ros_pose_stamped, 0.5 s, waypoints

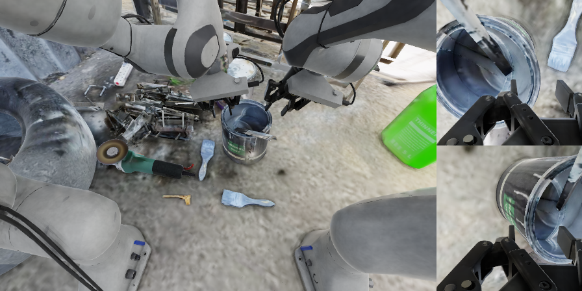R 389 -161 203, 3 30 -95, 8 95 30, 54. L 381 8 196, 0 -17 -99, -8 98 -17, 50. Camera -97 4 701, 57 2 -82, 3 -100 -1
right_pose: {position: {x: 0.3893, y: -0.1611, z: 0.2028}, orientation: {x: 0.043, y: 0.987, z: 0.152, w: 0.007}}
right_gripper: {position: 0.0542}
left_pose: {position: {x: 0.3806, y: 0.0083, z: 0.1962}, orientation: {x: 0.040, y: -0.996, z: 0.083, w: 0.003}}
left_gripper: {position: 0.0501}

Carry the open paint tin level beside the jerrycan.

right_pose: {position: {x: 0.3871, y: -0.1544, z: 0.1410}, orientation: {x: 0.042, y: 0.987, z: 0.152, w: 0.007}}
right_gripper: {position: 0.0484}
left_pose: {position: {x: 0.3841, y: 0.0034, z: 0.1386}, orientation: {x: 0.041, y: -0.996, z: 0.085, w: 0.002}}
left_gripper: {position: 0.0442}
